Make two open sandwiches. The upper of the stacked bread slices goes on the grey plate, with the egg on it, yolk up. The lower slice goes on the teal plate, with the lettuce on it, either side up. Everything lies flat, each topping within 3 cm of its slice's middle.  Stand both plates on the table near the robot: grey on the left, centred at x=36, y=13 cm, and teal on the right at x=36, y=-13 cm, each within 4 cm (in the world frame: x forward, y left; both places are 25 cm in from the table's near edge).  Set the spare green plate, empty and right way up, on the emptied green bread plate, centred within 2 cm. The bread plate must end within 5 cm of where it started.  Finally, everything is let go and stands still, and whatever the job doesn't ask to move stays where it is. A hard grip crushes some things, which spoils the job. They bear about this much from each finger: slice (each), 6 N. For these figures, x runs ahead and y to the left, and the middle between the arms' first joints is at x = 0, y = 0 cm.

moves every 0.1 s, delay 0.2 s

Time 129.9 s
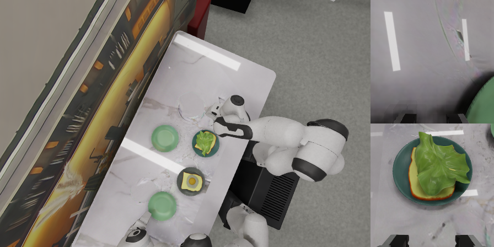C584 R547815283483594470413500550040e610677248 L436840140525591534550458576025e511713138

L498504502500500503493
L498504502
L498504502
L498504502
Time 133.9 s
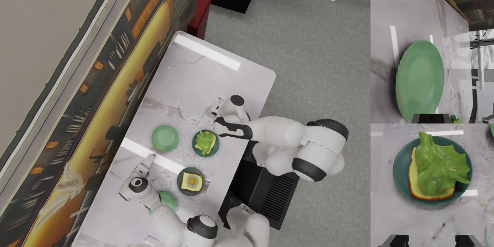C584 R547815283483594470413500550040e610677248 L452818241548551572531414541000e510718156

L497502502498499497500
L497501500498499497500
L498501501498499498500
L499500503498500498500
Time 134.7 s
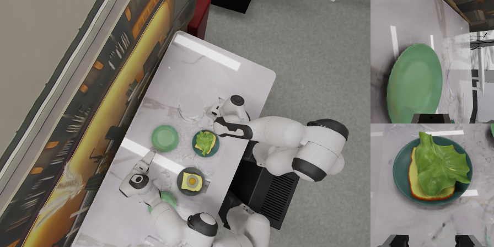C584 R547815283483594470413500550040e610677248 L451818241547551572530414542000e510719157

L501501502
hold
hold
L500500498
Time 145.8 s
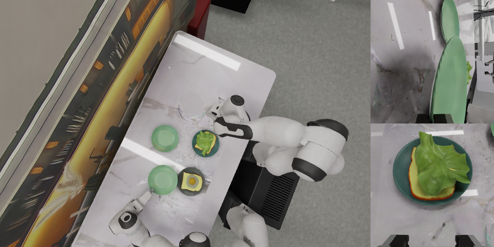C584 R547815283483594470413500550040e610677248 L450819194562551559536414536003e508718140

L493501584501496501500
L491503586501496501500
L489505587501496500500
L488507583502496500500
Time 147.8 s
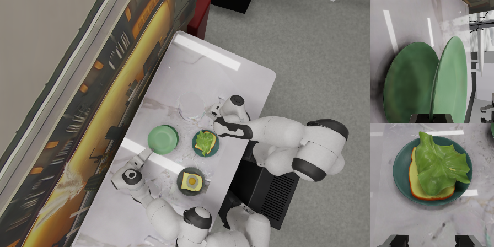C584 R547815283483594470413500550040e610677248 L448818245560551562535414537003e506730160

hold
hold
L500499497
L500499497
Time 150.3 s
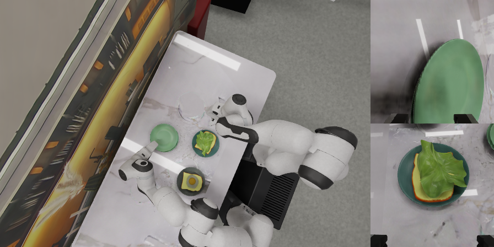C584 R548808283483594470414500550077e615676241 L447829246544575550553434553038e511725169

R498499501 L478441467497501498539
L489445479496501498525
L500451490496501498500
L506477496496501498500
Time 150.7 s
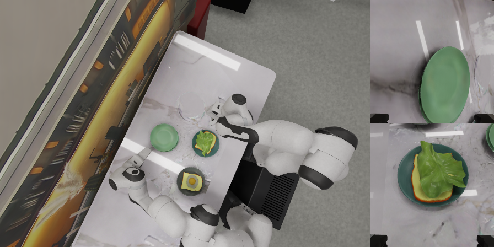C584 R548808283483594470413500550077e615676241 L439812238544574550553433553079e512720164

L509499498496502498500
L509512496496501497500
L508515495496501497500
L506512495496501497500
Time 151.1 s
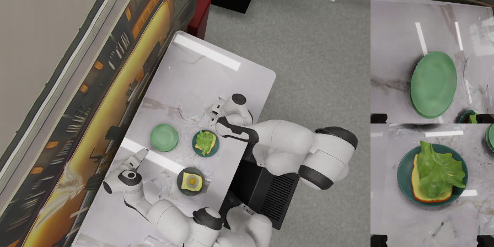C584 R547808283483594470413500550077e615676241 L439805238544575550553433553076e514716163

L504509495496501498500
L503508496496501498500
L503508496496501498500
L503507497497501498500
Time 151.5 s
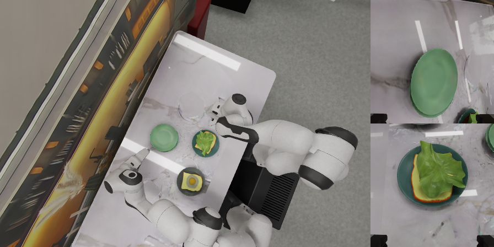C584 R547808283483594470413500550077e615676241 L440806238545575549553434553076e514716163

L502505499
L501502500
hold
L498498499
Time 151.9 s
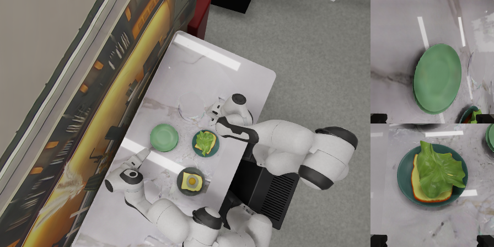C584 R547808283483594470413500550077e615676241 L441808237546576546552435555076e513717163

L497498499
L498498500
L498499501
hold
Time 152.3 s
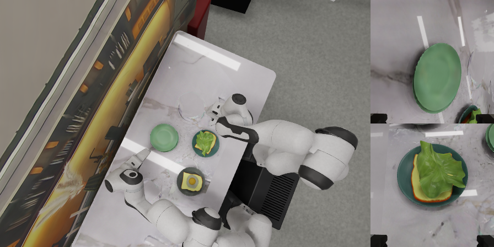C584 R547808283483594470413500550077e615676241 L441808237546575547552434555076e513717163

hold
hold
hold
hold
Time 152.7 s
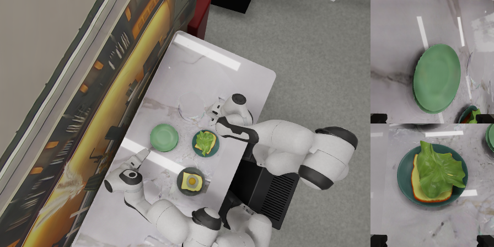C584 R547808283483594470413500550077e615676241 L440808237546575547552434554076e513717162

hold
hold
hold
hold
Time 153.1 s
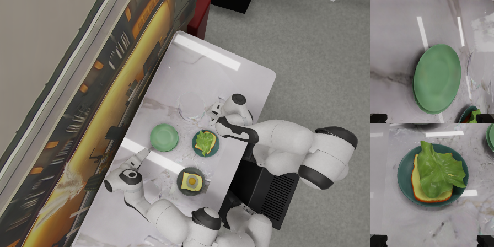C584 R548808283483594470413500550077e615676241 L440808237546575547552434554076e513717163

hold
hold
hold
hold
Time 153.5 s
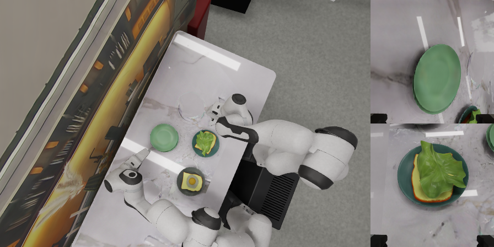C584 R548808283483594470413500550077e615676241 L440808237546575547552434554076e513717163

hold
hold
hold
hold
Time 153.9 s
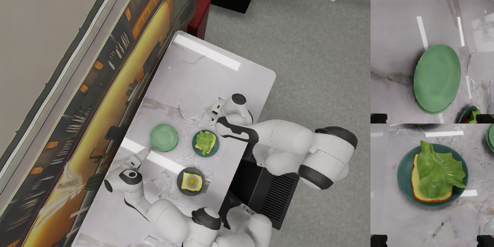C584 R547808283483594470413500550077e615676241 L440808237546575547552434554076e513717163

done
